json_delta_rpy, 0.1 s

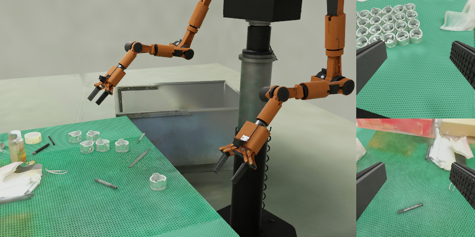R 615 -394 411, 74 1 -67, 0 -100 -2, 73. L 559 392 361, 75 0 -67, -1 -100 -1, 72. Base. Camera 1273 1106 913, -57 -75 -34, -80 60 0

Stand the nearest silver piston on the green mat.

{"right": {"position": {"x": 0.0, "y": 0.0, "z": -7.0}}, "left": {"position": {"x": 0.0, "y": 0.0, "z": -7.0}}}
